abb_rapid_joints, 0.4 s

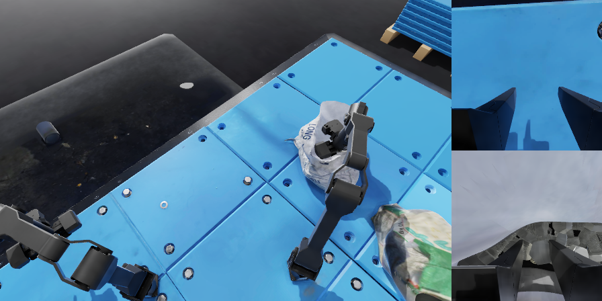R joints -31 118 102 -61 -4 -45, 394 -469 96, 23 -6 -97, 24 -96 11, 27. L joints 62 89 73 -68 0 26, 137 508 126, 5 10 -99, 59 -81 -6, 44. Camera -101 -13 944, 54 -4 -84, -10 -99 -2
T_ROB_R: MoveAbsJ [-30.6,118.4,101.9,-60.5,-3.9,-44.9], vmax, fine, tool0;
T_ROB_R: g_MoveTo 26.9;
T_ROB_L: MoveAbsJ [61.7,88.7,72.9,-67.9,-0.2,25.8], vmax, fine, tool0;
T_ROB_L: g_MoveTo 43.8;

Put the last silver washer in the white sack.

T_ROB_R: MoveAbsJ [-31.2,113.7,109.4,-68.5,-5.6,-45.1], vmax, fine, tool0;
T_ROB_R: g_MoveTo 26.7;
T_ROB_L: g_MoveTo 43.7;
